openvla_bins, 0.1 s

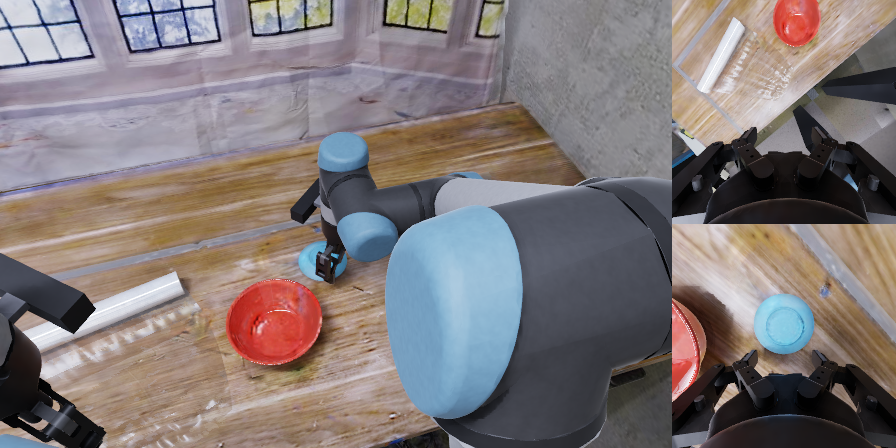R 11 75 936, 0 64 77, 52 -66 54, 85. L -271 192 459, -1 63 77, 91 33 -26, 85. Camera 793, 0 -64 -77

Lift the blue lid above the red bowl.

128 130 130 128 128 128 255 128 128 128 128 128 128 255
